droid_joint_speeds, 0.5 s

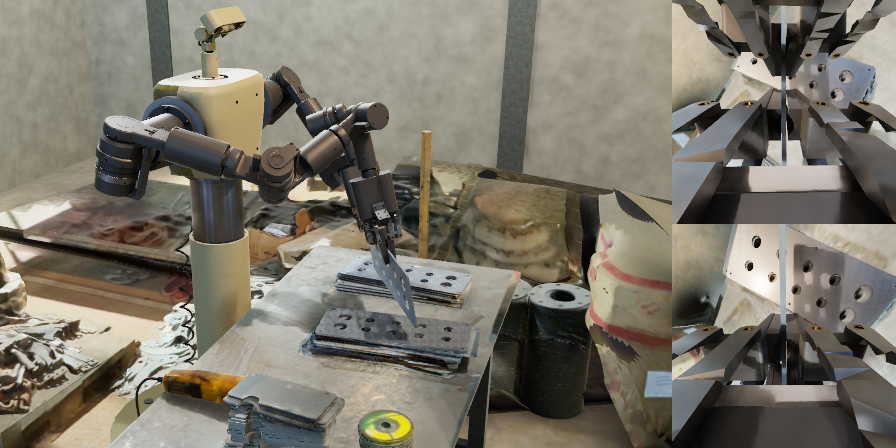R joints -17 103 40 -61 36 109 110, 489 -58 205, 26 -2 -97, -82 -54 -20, 4. L joints -133 -105 160 -101 -17 101 -23, 459 -17 218, 42 -35 -84, -82 -54 -19, 4. Camera 948 -1674 900, -32 88 -34, 94 34 0

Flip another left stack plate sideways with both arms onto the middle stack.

[0.00, -0.09, -0.10, -0.19, 0.07, -0.08, 0.16, 1.00, -0.01, -0.03, 0.09, 0.00, 0.12, 0.05, 0.02, 1.00]
